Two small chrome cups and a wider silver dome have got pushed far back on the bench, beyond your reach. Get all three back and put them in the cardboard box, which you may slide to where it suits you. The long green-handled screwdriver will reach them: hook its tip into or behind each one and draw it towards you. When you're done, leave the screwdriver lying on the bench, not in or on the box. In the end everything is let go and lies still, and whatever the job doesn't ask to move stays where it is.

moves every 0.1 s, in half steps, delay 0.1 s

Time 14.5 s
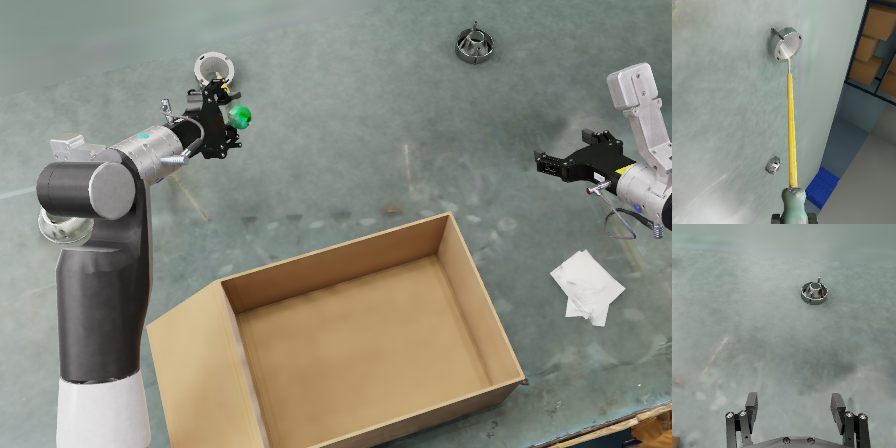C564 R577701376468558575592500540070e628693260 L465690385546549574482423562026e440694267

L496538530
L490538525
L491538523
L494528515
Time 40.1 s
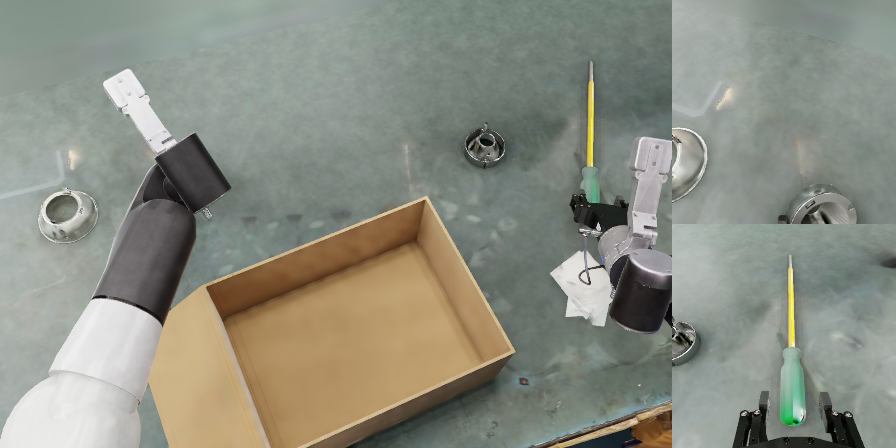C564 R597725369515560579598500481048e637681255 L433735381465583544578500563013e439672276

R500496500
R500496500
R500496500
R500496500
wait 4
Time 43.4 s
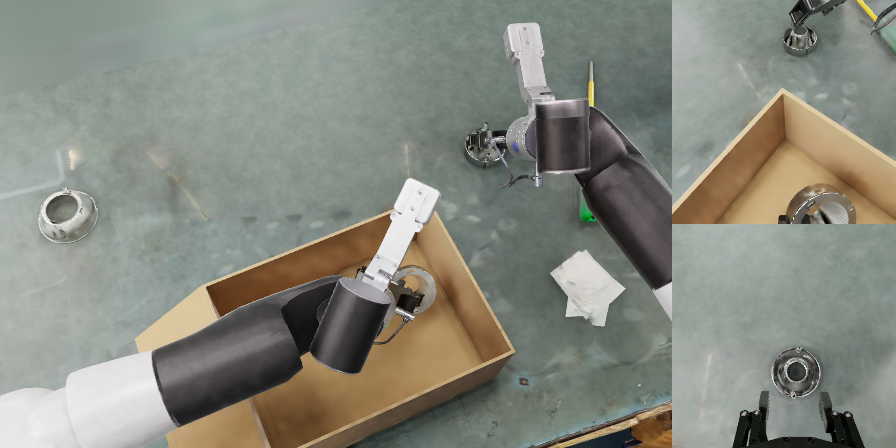C564 R560720392495583556600500509048e607675290 L519727335525582551589501454013e430672272

L502528498
L502512500
L502504500
hold
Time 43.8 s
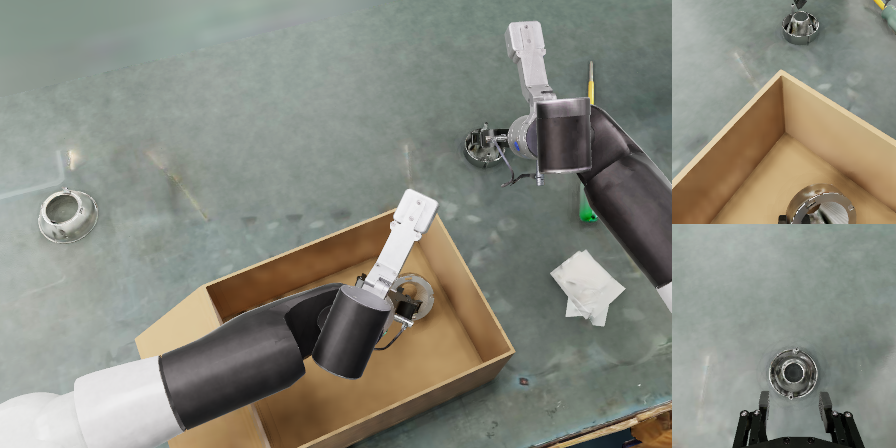C564 R560720392495583556600500509048e607674290 L519731335525583550589500454013e430674272

hold
R499512506 L502500500500498500520
R498522512 L500502500500500500520
R497544520 L500502498500500500516
R498560526
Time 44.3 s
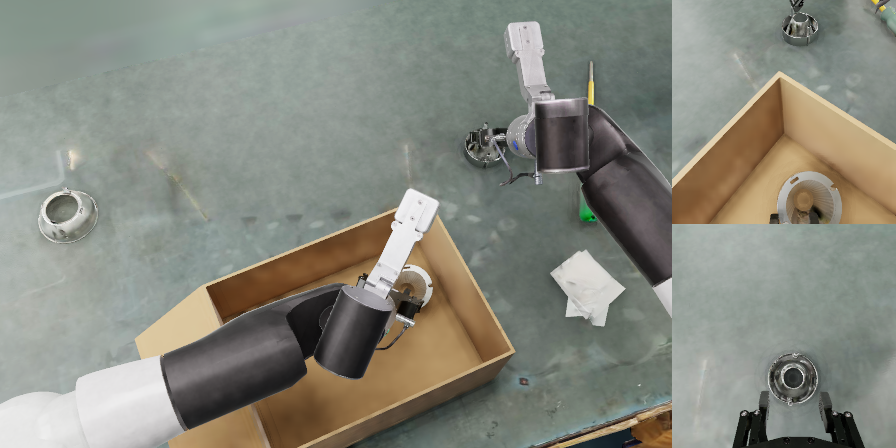C564 R560724395495582557600501509048e606675291 L520731335525583550589500454031e431674272

R499558520
R498548516
R496532512
R497522506
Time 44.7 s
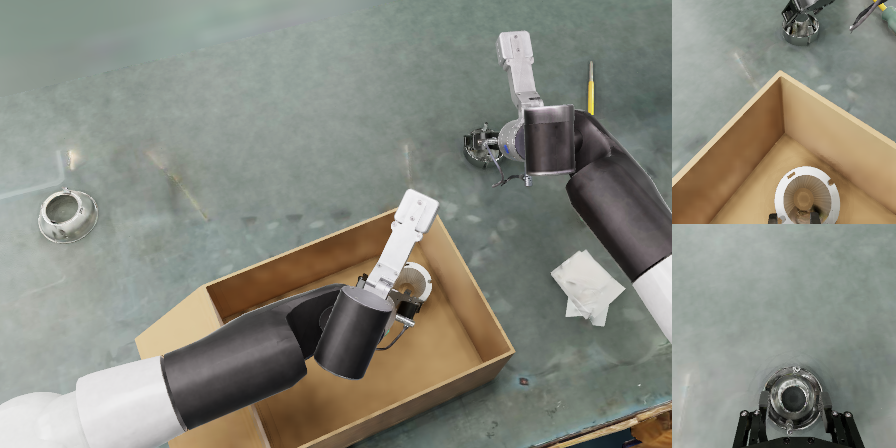C564 R560734399495583556600500509048e602676293 L519731335525583550589500455031e431674272

R498510502
R500506500e499492504
Re500492502
hold
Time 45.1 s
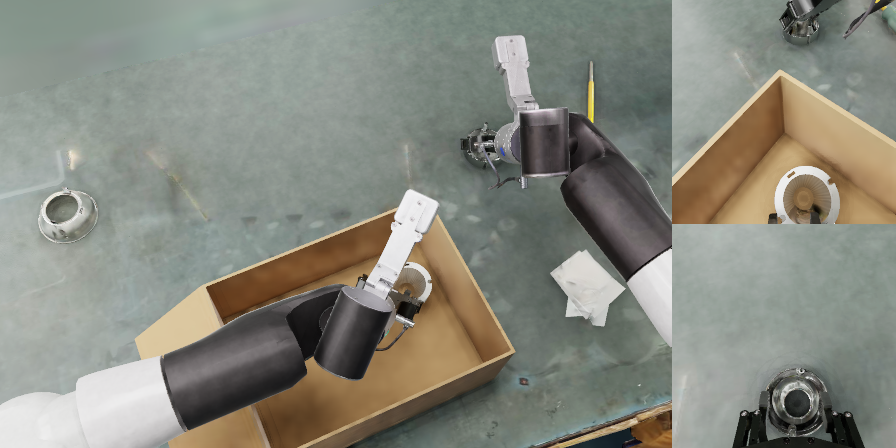C564 R560735400495583556600500509048e601676293 L519731335525583550589500455031e431674272

hold
hold
hold
R500500500500500498460 L500486500
R500500500500500498460 L500472500
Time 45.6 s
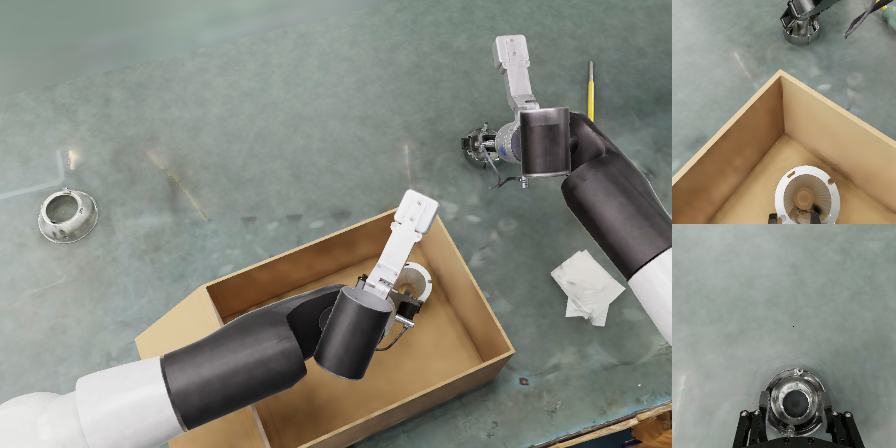C564 R560735400495583556600500508036e601676293 L519731334525583550589500455031e430673272

R498500500500500500465 L500428502507500497500
R498500500500500500469 L498394500511500496500
R498500500500500500469 L490372503520500491500
R498500500500500500469 L479364503526498488500
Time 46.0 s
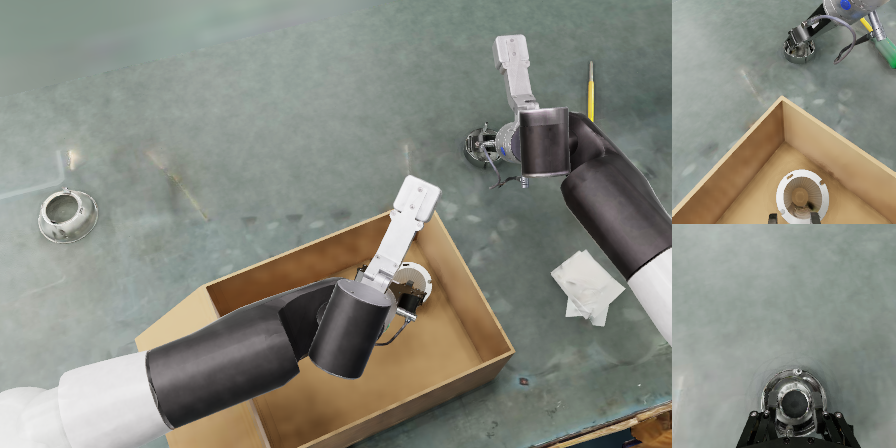C564 R560735400496583556600500508032e601676293 L519713334528579555589500455031e427669272

L477398503520496491500
L486434502513498494500
L494468501507500497500
L497486504e496482499
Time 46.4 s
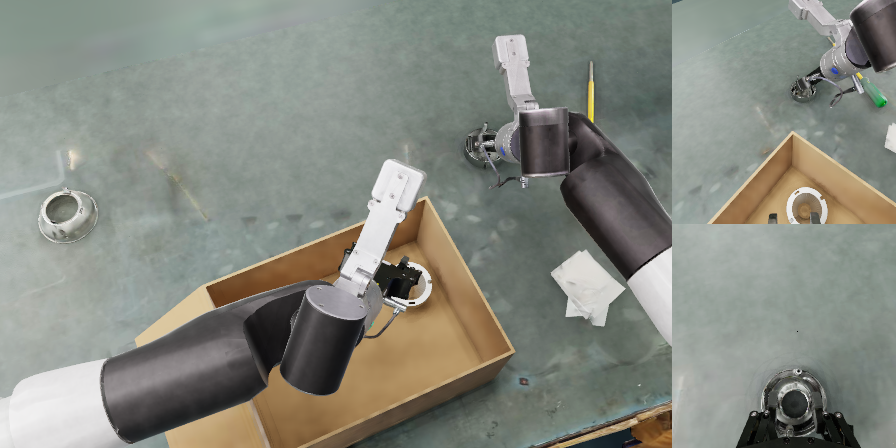C564 R560735400496583556600500508032e601676293 L515698334531571563590500456031e422664270

L502496502e500484502
L500496502
hold
hold
